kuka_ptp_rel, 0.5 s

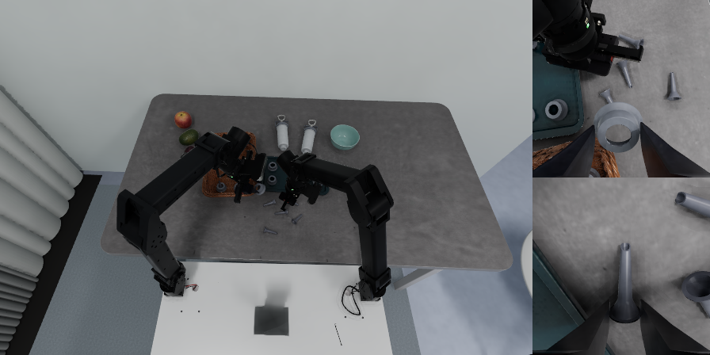R joints 36 116 80 -45 -4 153, 321 -54 17, 7 15 -99, -90 44 0, 21. L joints -32 93 84 -61 24 68, 272 55 181, 3 -50 -87, -97 19 -15, 31. Camera -185 22 953, 54 0 -84, 2 -100 1

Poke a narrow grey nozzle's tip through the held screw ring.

R: PTP_REL {A1 -0.07, A2 -3.98, A3 -0.96, A4 -0.36, A5 -1.27, A6 -9.02}
R: GRIP(0.0)
L: GRIP(0.0)
